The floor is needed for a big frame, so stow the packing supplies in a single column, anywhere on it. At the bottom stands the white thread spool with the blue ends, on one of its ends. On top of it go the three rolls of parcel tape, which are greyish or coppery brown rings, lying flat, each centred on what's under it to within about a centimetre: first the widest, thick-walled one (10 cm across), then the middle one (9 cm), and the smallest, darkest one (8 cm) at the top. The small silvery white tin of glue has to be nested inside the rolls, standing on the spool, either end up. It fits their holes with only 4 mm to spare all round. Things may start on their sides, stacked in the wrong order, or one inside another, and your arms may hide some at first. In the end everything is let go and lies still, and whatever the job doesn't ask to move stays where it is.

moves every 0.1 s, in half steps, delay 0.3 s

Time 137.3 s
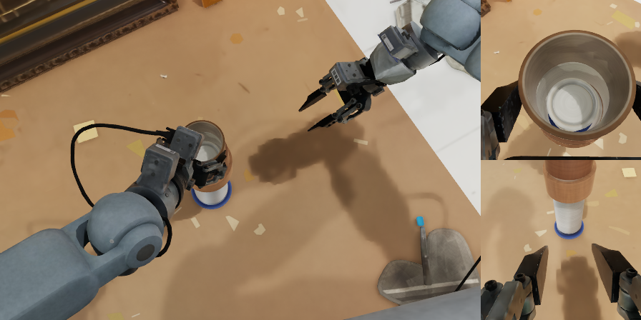C572 R529735343431567473463500593042e630655294 L483730332527570566592501461081e392656230

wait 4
L500502500498500501521
L500500500498500501521
L499500502500500500519
L497498503502500501506
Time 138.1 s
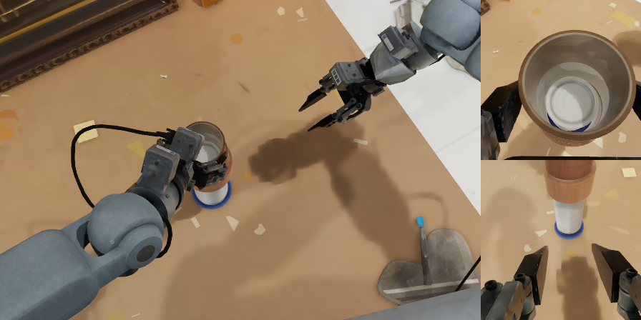C572 R529735343431567473463500593042e630655294 L483731331527570566592501461081e392656230

hold
hold
hold
L500478500
